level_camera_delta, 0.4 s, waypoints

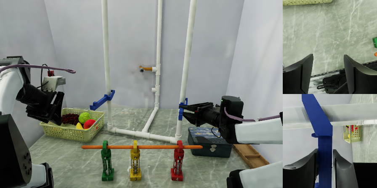R 181 296 606, -55 5 83, -1 100 -6, 22. L -328 290 504, 18 74 65, 96 0 -27, 52. Camera 520, 0 35 94, 100 0 0

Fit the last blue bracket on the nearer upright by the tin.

R500501503511500498478 L500500500500500500501
